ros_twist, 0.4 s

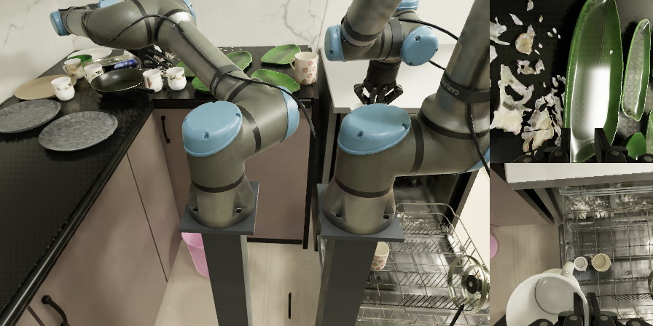R 360 -241 896, 18 -1 -98, -5 -100 0, 7. L 755 489 893, 22 -74 -64, 12 -63 77, 24. Camera -561 9 1393, 79 11 -60, 11 -99 -5

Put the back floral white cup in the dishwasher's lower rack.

right_twist: {linear: {x: -0.017, y: -0.142, z: -0.249}, angular: {x: 0.00, y: 0.00, z: -0.01}}
right_gripper: {position: 0.000}
left_twist: {linear: {x: 0.000, y: 0.000, z: 0.000}, angular: {x: 0.00, y: 0.00, z: 0.00}}
left_gripper: {position: 0.024}
